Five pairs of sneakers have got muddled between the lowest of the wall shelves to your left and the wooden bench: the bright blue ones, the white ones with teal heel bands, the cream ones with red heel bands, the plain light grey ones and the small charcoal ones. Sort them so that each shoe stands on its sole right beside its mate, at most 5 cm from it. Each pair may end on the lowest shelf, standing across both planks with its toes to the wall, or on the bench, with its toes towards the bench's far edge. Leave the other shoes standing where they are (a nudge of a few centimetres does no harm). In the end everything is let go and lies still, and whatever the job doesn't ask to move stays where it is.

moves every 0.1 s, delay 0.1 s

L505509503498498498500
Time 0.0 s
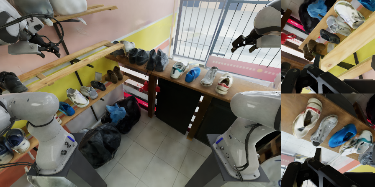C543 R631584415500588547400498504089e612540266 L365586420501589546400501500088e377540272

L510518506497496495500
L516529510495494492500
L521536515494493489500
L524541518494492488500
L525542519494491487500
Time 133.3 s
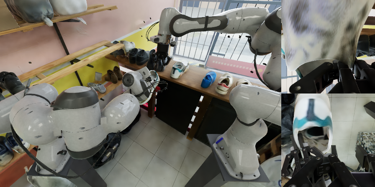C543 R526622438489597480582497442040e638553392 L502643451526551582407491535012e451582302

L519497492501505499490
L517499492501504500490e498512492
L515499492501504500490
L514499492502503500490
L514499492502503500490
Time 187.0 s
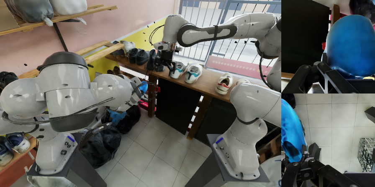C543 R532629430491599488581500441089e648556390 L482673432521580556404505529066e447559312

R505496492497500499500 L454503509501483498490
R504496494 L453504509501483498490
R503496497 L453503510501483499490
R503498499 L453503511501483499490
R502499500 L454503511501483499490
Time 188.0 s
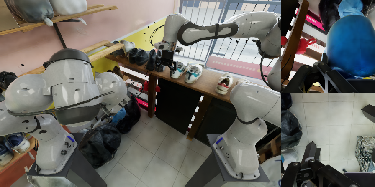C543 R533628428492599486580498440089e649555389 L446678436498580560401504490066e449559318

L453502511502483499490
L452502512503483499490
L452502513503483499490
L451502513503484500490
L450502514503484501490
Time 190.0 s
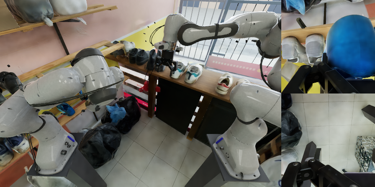C543 R533628428492599486581498441089e649555389 L376689442460579546425501434065e453572348

L448509525503491502490
L449509526503492502490
L449508527503493502490
L451508526503494502490
L452506526503494502490
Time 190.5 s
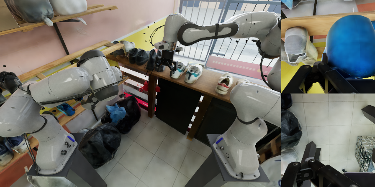C543 R533628428492599486581498441089e649555389 L360694445456580540432500426065e452579360

L455505526503495502490
L458504526503495502490
L461503525502496502490
L463503524502497502490
L466504523502497502490
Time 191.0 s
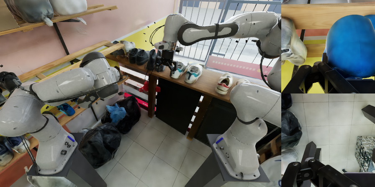C543 R533628428492599486581498441089e649555389 L348698448454581537437501422065e449585369

L469504522502498503490
L475502520502499503490
L480503518502500503490
L484504517502500503490
L485505516502500503490
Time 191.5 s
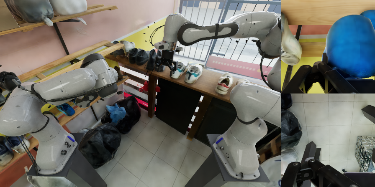C543 R533628428492599486581498441089e649555389 L343701450454581536439500421065e447589374

L486504515502500503490
L486505513502499503490e497521506
L485506513502499502490e496520508
L485507513502499502490
L485504513502499503490
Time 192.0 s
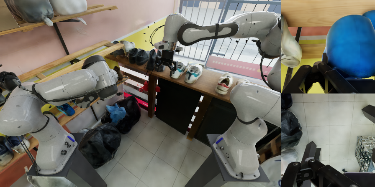C543 R533628428492599486581498441089e649555389 L343704451454581536439500421065e446591375

L486502512502500503490
L487499511502500504490
L487498510502500504490
L487497510502500504490
L487497510503500504490
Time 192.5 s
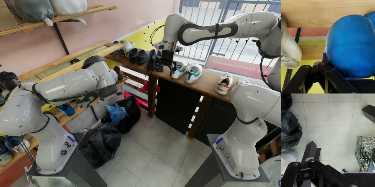C543 R533628428492599486581498441089e649555389 L342705452454581536439500421065e445593376

L487497509503500503490
L489496508502500503490e499510502
L494496506e499505502
L498497504
L501498502
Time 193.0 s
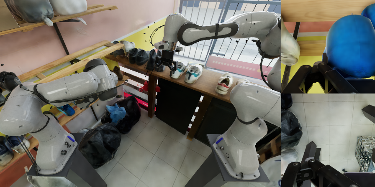C543 R533628428492599486581498441089e649555389 L339704454451579538438499421065e445597377

L502498500
L502499499
L502499498
L502500498
L502500498
L502500498
L502500498
L502500498
L502500498
L501500498
L500500497
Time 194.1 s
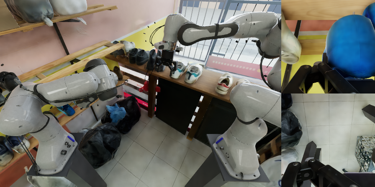C543 R533628428492599486581498441089e649555389 L339704455452579538439500421065e445596377

L500500497
L500501497
L500501497
L500501498
hold
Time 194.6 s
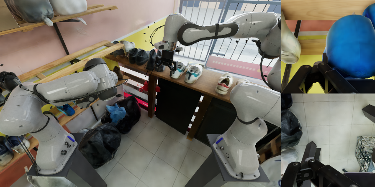C543 R533628428492599486581498441089e649555389 L339704455452579538439501421065e445596377

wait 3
L497508503
L493517507500501501490
L489528512501501502490
L484536518502502503490
L481541520502502504490e483547517
